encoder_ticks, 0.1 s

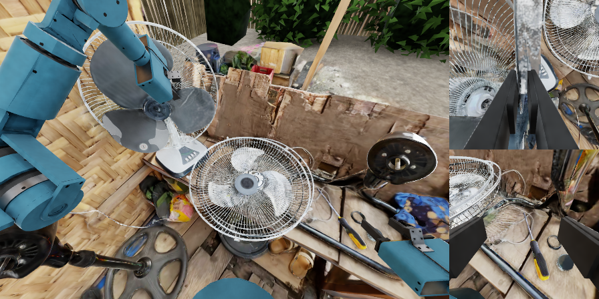R joints 88 -62 50 103 -26 -38 -123, 443 -389 222, 83 15 -53, 17 -98 0, 71. L joints -144 -96 123 -77 -13 99 36, 714 248 470, 47 -7 -88, -84 -33 -43, 8. Camera 270 4 727, 64 14 -76, 13 -99 -7
3046,1344,2616,3218,1750,1612,650,71,411,952,3448,1177,1904,3174,2460,8

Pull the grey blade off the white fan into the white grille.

3046,1344,2616,3218,1750,1612,650,72,418,946,3459,1118,1909,3227,2445,1
